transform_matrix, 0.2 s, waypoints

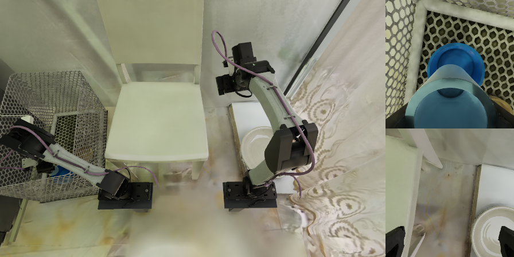R 370 -168 546, 48 11 -87, 22 -98 0, 83. L 156 692 177, -13 25 -96, 93 36 -3, 54. Camera -172 -3 1232, 46 -2 -89, -1 -100 2
right matrix: 0.849 0.221 0.480 0.370 0.194 -0.975 0.106 -0.168 0.492 0.004 -0.871 0.546; gripper: 0.083
left matrix: -0.333 0.934 -0.128 0.156 0.901 0.355 0.250 0.692 0.279 -0.032 -0.960 0.177; gripper: 0.054

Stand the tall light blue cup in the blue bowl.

right matrix: 0.849 0.222 0.480 0.370 0.195 -0.975 0.105 -0.168 0.492 0.004 -0.871 0.546; gripper: 0.084
left matrix: -0.323 0.940 -0.109 0.162 0.901 0.341 0.270 0.693 0.291 -0.011 -0.957 0.126; gripper: 0.013
